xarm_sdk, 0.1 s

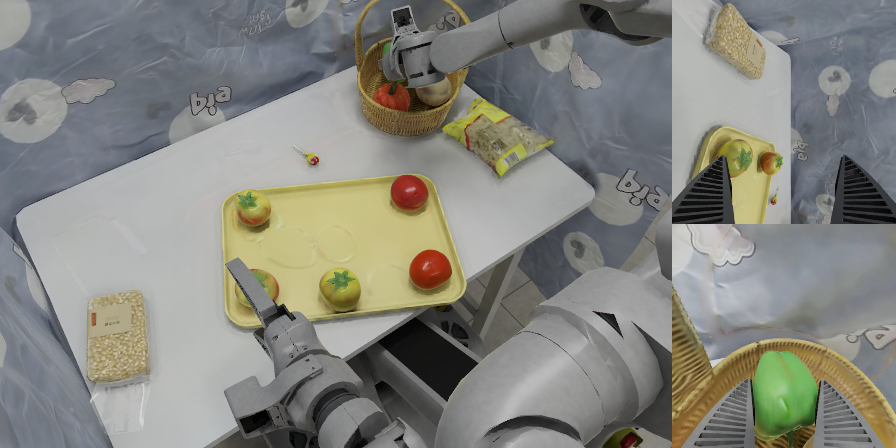R 767 -350 87, 65 -45 -60, -42 -88 21, 74. L 361 248 185, 93 -3 -38, 38 0 93, 119. Camera -46 379 906, 50 -34 -80, -56 -83 0
right.set_servo_cartesian([767.2, -350.5, 87.1, 160.9, -50.2, -10.5])
right.set_gripper_position(522)
left.set_servo_cartesian([360.9, 248.3, 185.2, 112.1, 0.3, 88.6])
left.set_gripper_position(843)

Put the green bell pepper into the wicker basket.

right.set_servo_cartesian([769.9, -353.6, 80.2, 160.7, -50.3, -10.3])
right.set_gripper_position(487)
